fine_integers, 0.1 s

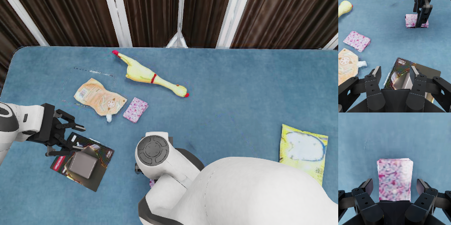R 347 25 30, 0 -1 -100, 4 -100 1, 77. L 424 272 133, 2 -60 -80, -100 -4 0, 52. Camera 232 -8 874, 36 1 -93, 4 -100 1
34722,2469,2990,31344,560,2,7659,42435,27190,13297,18891,-18223,6315,5154

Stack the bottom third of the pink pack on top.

34723,2481,2938,31342,581,-109,8500,42432,27172,13311,18881,-18200,6338,5154
